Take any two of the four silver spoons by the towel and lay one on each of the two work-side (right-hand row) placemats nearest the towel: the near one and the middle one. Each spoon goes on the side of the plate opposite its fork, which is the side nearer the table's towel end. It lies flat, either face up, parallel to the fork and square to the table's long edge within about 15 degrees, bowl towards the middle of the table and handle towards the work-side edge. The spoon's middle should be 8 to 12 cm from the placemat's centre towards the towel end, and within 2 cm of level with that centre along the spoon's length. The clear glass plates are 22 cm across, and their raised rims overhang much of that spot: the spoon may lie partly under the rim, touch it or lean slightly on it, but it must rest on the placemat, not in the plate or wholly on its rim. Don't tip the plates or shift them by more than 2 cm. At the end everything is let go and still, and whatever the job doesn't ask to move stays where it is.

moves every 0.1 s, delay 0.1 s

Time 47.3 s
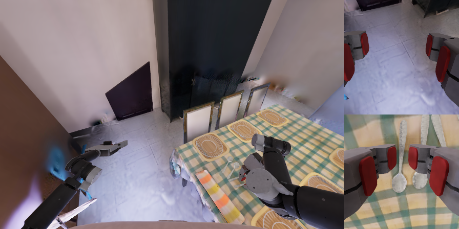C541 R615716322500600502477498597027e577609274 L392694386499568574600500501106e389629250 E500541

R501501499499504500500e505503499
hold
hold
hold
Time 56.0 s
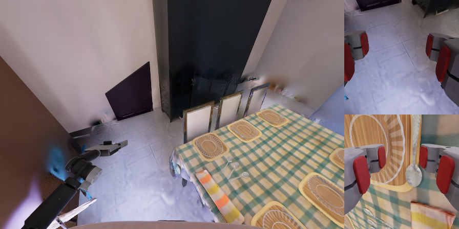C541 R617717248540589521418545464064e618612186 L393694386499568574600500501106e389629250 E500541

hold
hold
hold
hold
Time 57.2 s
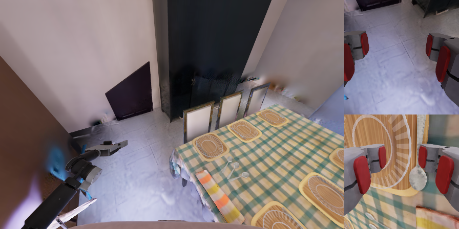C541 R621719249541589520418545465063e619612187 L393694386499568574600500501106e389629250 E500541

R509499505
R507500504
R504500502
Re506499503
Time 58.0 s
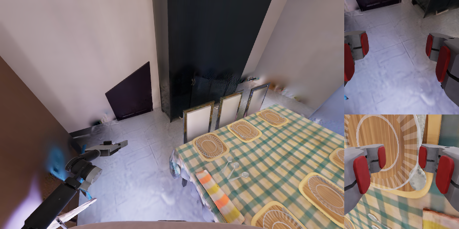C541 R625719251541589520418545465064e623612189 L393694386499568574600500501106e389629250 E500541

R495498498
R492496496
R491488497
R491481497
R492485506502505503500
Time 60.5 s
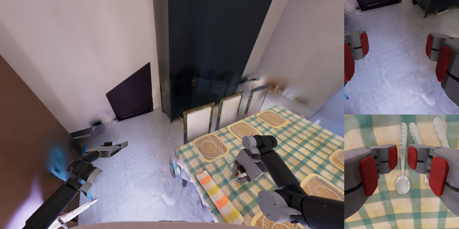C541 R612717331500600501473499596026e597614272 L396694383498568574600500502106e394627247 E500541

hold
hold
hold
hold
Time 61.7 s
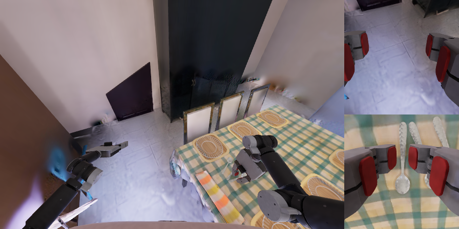C541 R612717331500600501473499596027e597614272 L396694383498568574600500502106e394627247 E500541

R506505503499500496500
R512509504498500493500
R517512506498501490500
R514511505499501492500
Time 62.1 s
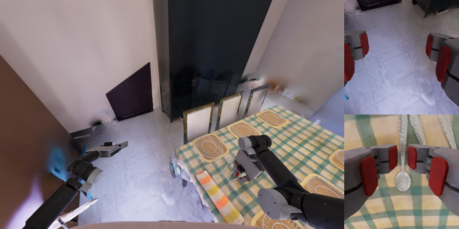C541 R616720332508600499474503596025e598612274 L396694383498568574600500502106e394627247 E500541

R510510501499500494500
R506509501499500497500
R501508500
R501505500
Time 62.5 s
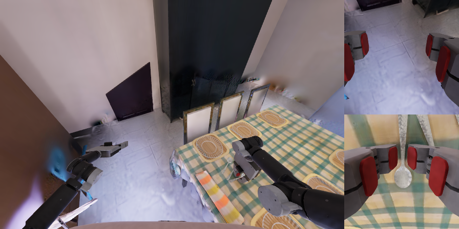C541 R620725334515599498474506596024e598609277 L396694383498568574600500502106e394627247 E500541

R500503500
R500502500
R501502500
R501502500500500500490
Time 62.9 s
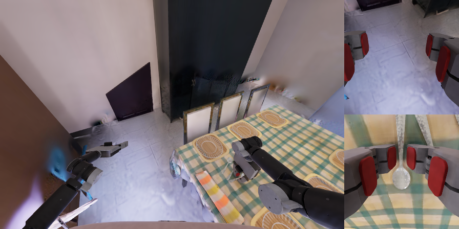C541 R619726334515599498474506596024e598608278 L396694383498568574600500502106e394627247 E500541

R500501499500500500490
R500500500
R500500500
R501501495
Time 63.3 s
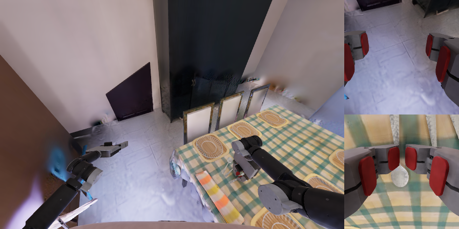C541 R619725336515599499474505596015e598608278 L396694383498568574600500502106e394627247 E500541

R501495498
R500498500501500500511e499504496
R500500500501500500511e499503496
hold
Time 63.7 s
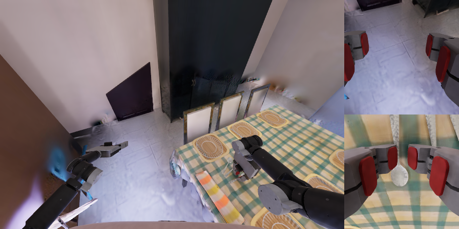C541 R620724336515599499474505596025e598608278 L396694383498568574600500502106e394627247 E500541

hold
hold
hold
hold
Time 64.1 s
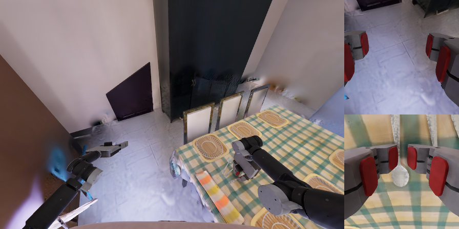C541 R619724335515599499474505596024e598609278 L396694383498568574600500502106e394627247 E500541

hold
hold
hold
hold
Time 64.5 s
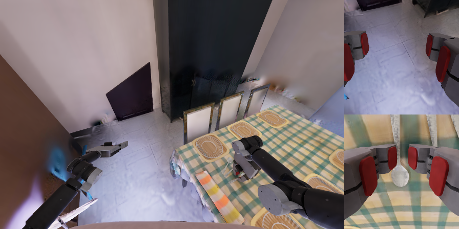C541 R619724335515599499474505596025e598609278 L396694383498568574600500502106e394627247 E500541

hold
hold
hold
hold
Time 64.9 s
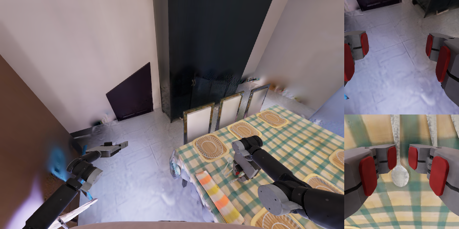C541 R619724335515599499474505596026e598609278 L396694383498568574600500502106e394627247 E500541

hold
hold
hold
hold
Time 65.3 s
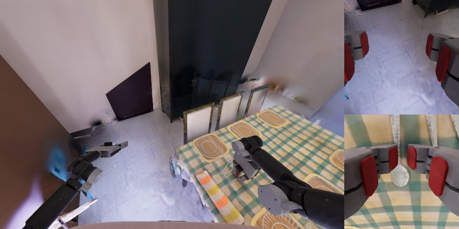C541 R619724335515599499474505596024e598609278 L396694383498568574600500502106e394627247 E500541

hold
hold
hold
hold
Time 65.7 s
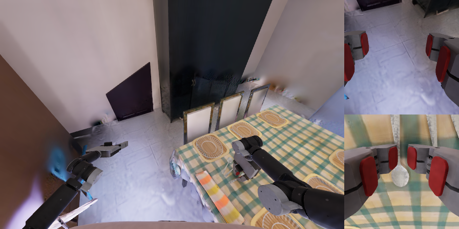C541 R619724335515599499474505596023e598609278 L396694383498568574600500502106e394627247 E500541

hold
hold
hold
hold
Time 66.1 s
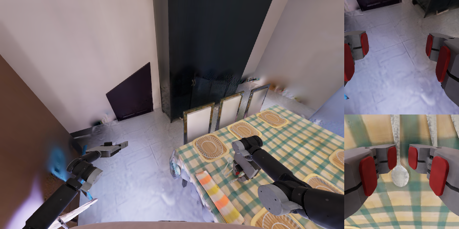C541 R619724335515599499474505596025e598609278 L396694383498568574600500502106e394627247 E500541

hold
R498498499500500501500
R497496498500500502500
R494492496501500505500
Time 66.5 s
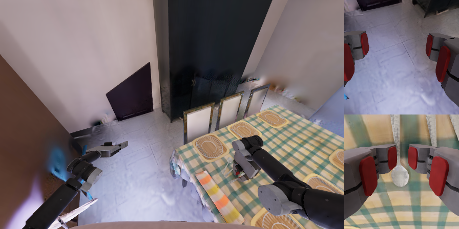C541 R619723335514599499474504596026e598609277 L396694383498568574600500502106e394627247 E500541

R490488495501500507500
R490486496502501507500
R490487495502501507500
R493491496501500506500
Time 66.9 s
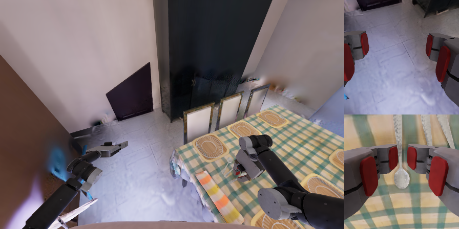C541 R615718333505600501474500597023e598612273 L396694383498568574600500502106e394627247 E500541

R496495498500500503500
R499497499
hold
hold
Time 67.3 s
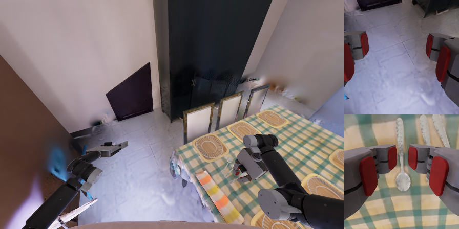C541 R614716332500600501474499597025e598613272 L396694383498568574600500502106e394627247 E500541

hold
hold
hold
hold
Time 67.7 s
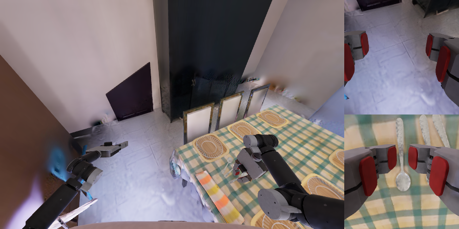C541 R614716332500600501474499597026e598613272 L396694383498568574600500502106e394627247 E500541

hold
hold
hold
hold
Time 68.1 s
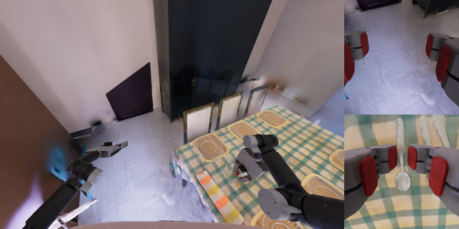C541 R614716332500600501474499597026e598613272 L396694383498568574600500502106e394627247 E500541

R502503501500499499500
R505505502500499497500
R511509502499498493500
R515513503498496489500
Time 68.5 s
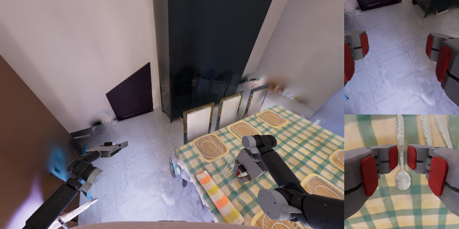C541 R615718332504600501473500596024e598613273 L396694383498568574600500502106e394627247 E500541

R511511503499496492500
R507509502499498495500
R504509501499499497500
R501509500
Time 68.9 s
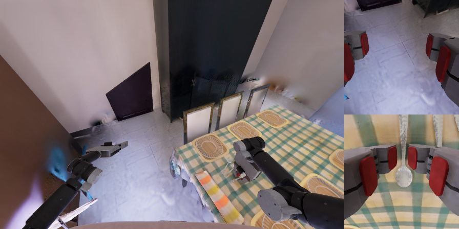C541 R619723333514599499469505595024e597612275 L396694383498568574600500502106e394627247 E500541

R500506500
R501503499
hold
R500501500
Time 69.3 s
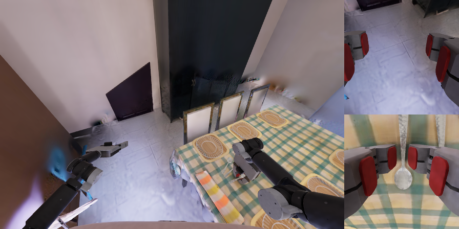C541 R620725333515599499469506595025e598611275 L396694383498568574600500502106e394627247 E500541

R500502500500500500490
R500502500500500500490
hold
hold
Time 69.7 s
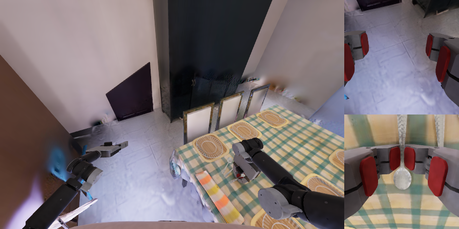C541 R620726333515599499469505595015e598611276 L396694383498568574600500502106e394627247 E500541

R500501500500500500495
R500502500500501500495
R500501500500500500505
hold
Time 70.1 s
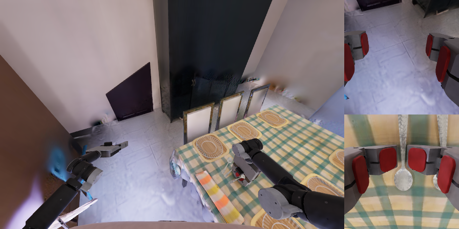C541 R620727333515599499469506595007e598611276 L396694383498568574600500502106e394627247 E500541

hold
hold
R500495500
R500490500
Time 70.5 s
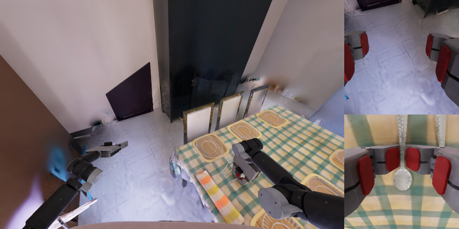C541 R620726333515599499469505595009e598611276 L396694383498568574600500502106e394627247 E500541

R500481500
R500474500
R500479501
R499486501
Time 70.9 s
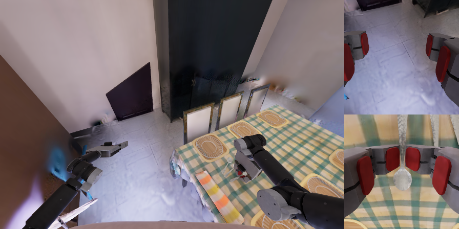C541 R620718333515599499469505595009e597612275 L396694383498568574600500502106e394627247 E500541

R499494500
R499499500
hold
hold
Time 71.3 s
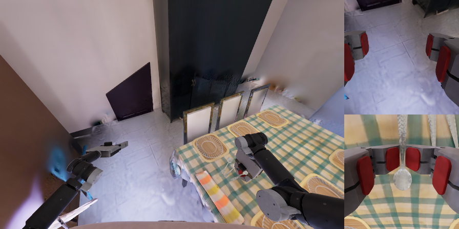C541 R620715333515599500469505595009e596612274 L396694383498568574600500502106e394627247 E500541

R505500499500498500500
R509500497500496499500
R519500492501492499500
R527501488501487499500
R539500485500482497500
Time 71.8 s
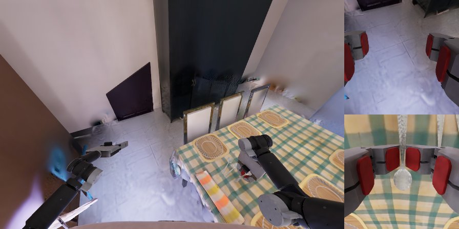C541 R625715331516599502459505591009e599615270 L396694383498568574600500502106e394627247 E500541

R547501480500478496500
R556501477500476495500
R561501474499474495500
R563500474499473494500
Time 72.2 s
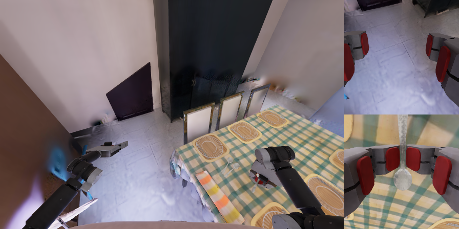C541 R646716322520598508430509571009e609622257 L396694383498568574600500502106e394627247 E500541

R564499474499473493500e529504461
R562500473498473492500e527500463
R562500474498474492500
R561500473497474492500
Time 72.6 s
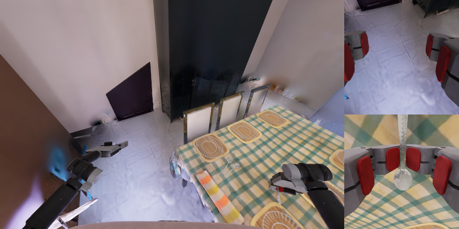C541 R672716312525595516408518535009e623623240 L396694383498568574600500502106e394627247 E500541

R562500473497474491500
R563499473497474490500
R562499474497475490500e525481473
R557500475496477490500e521482480
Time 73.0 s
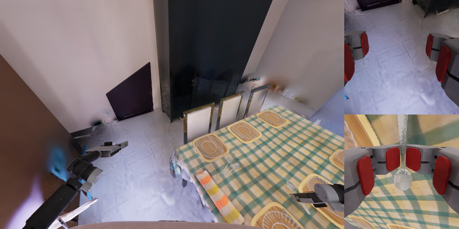C541 R698716302530592524405532495009e637616225 L396694383498568574600500502106e394627247 E500541

R552500478496479490500
R543499481496483492500
R535499484497487494500
R522500491499491496500
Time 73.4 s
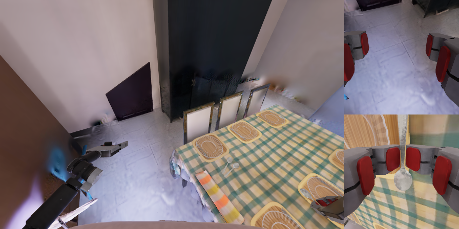C541 R718717293534589529416543466009e645609218 L396694383498568574600500502106e394627247 E500541

R513499493499495497500
R506499497
hold
hold
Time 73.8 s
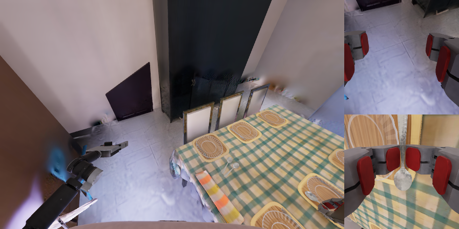C541 R723716291535589530421545460009e648606217 L396694383498568574600500502106e394627247 E500541

hold
R500503501
R501507501
R501510501499501501500
R500511501
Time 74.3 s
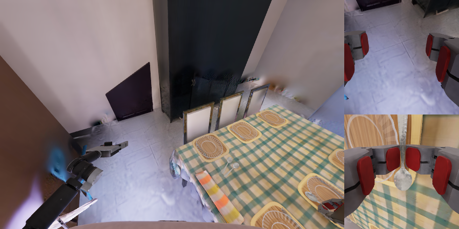C541 R724719291535589530420545460009e648606219 L396694383498568574600500502106e394627247 E500541

R500509502
R500507501
R500504500500500500513
R500501500500500500513
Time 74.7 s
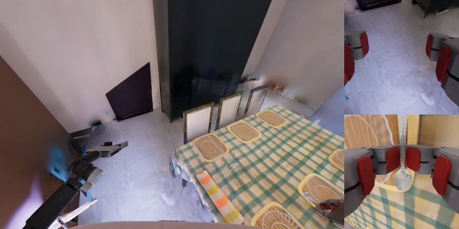C541 R724722291535589529420544460013e648607222 L396694383498568574600500502106e394627247 E500541

R500499500
R500498500
R500494500
R500489501
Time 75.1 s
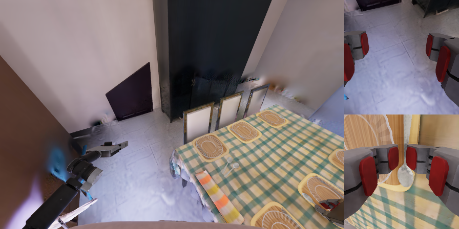C541 R724722292535589530420545460019e648607222 L396694383498568574600500502106e394627247 E500541

R502490501499501499540
R504493502498503499540
R505497502497504499517
R505498505497504498505
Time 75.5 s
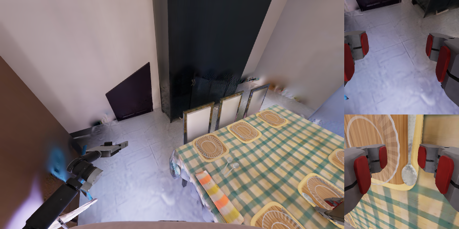C541 R725718292537589526419545461061e648607222 L396695383498568574600500502106e394627247 E500541

R504499505497503498500
R504500504498503498500
R502499503
hold
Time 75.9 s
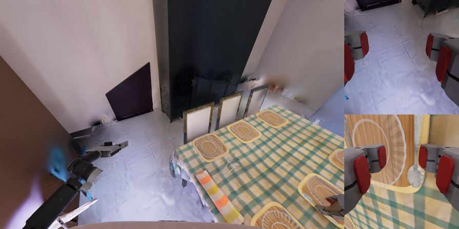C541 R727718293540589521419546464063e648608227 L396695383498568573600500502106e394627247 E500541

hold
hold
hold
hold
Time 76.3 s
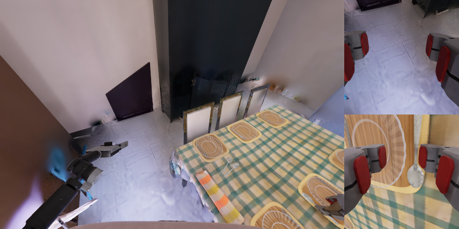C541 R727718293541589521419546464064e648608227 L396695383498568574600500502106e394627247 E500541

hold
R501503501
R502506502500499500500
R505505503
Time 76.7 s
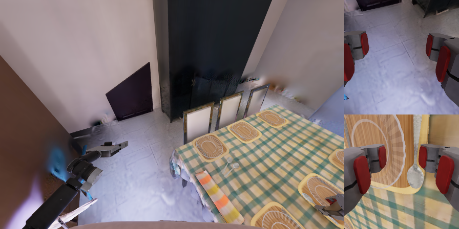C541 R728719293540589521419545464064e648608228 L396695383498568574600500502106e394627247 E500541

R507502504
R509500505
R509499505
R508499505
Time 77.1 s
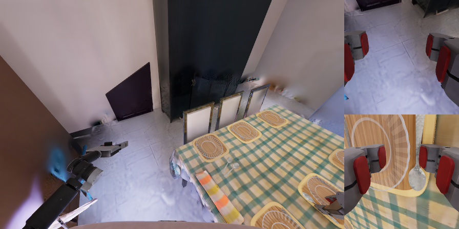C541 R731720295540589521419545463064e649606232 L396695383498568574600500502106e394627247 E500541

R507499504
R503499503
hold
hold
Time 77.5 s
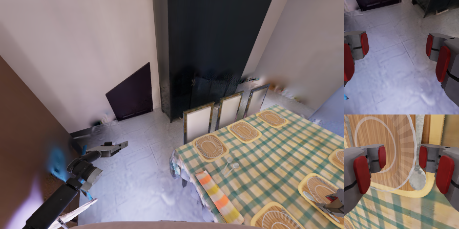C541 R733720296540589521419545463064e650605235 L396695383498568574600500502106e394627247 E500541

hold
hold
hold
hold
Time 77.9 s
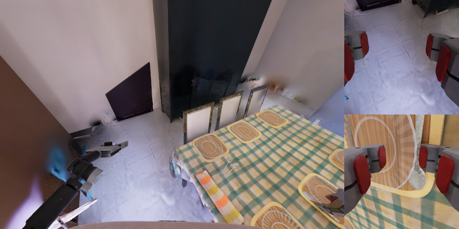C541 R733720296540589521419545463064e650605235 L396695383498568574600500502106e394627247 E500541

hold
hold
R497498498
R493497496
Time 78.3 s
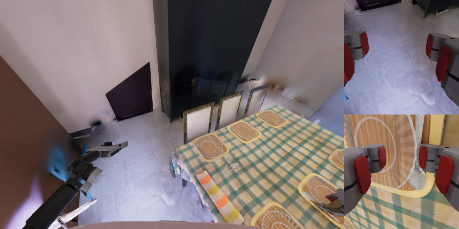C541 R732719297540589521419546463063e650605235 L396694383498568574600500502106e394627247 E500541

R489488495
R487480493
R487469492
R486463492
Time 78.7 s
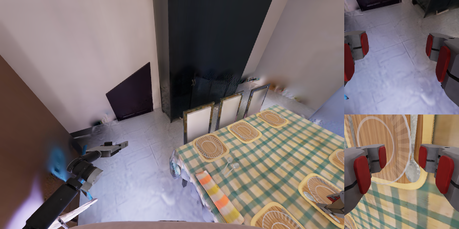C541 R728713294540589521419545463063e649606226 L396694383498568574600500502106e394627247 E500541

R486465495
R489471494
R494481496
R496488497
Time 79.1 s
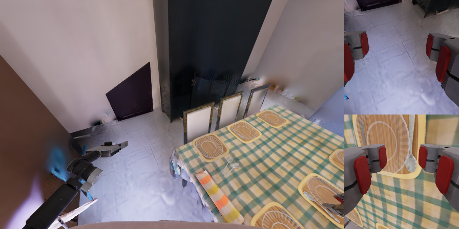C541 R723699291540589521419546463063e649605218 L396694383498568574600500502106e394627247 E500541

R498494498
hold
hold
hold
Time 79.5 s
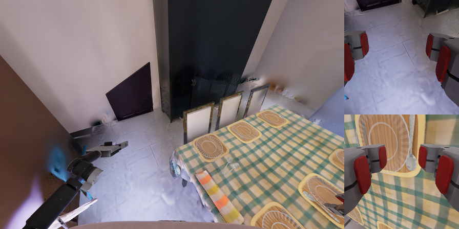C541 R722697291540589521419546463064e649604217 L396694383498568574600500502106e394627247 E500541

hold
hold
hold
hold
